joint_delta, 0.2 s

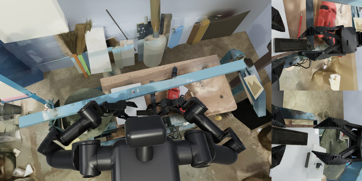R joints 10 -49 16 -133 -9 25 62, 257 -63 90, -6 81 -59, 100 7 0, 38. L joints -10 55 -33 -142 21 42 -46, 261 8 117, -3 -79 -62, -100 5 -1, 58. Camera 5 30 1287, 33 -2 -95, -8 -100 -1

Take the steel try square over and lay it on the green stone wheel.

R500500500500500500500484 L496493491501493506503499
